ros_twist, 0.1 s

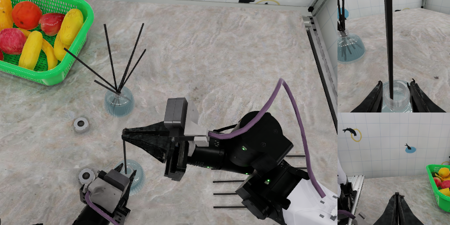R 184 9 272, 17 98 2, 99 -17 1, 3. L 180 23 74, 85 -49 -21, -50 -87 -1, 29. Camera 4 -5 708, 45 -9 -89, -3 -100 9

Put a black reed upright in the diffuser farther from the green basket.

right_twist: {linear: {x: 0.017, y: 0.025, z: -0.045}, angular: {x: -0.09, y: 0.06, z: 0.02}}
right_gripper: {position: 0.000}
left_twist: {linear: {x: 0.000, y: 0.000, z: 0.000}, angular: {x: 0.00, y: 0.00, z: 0.00}}
left_gripper: {position: 0.024}
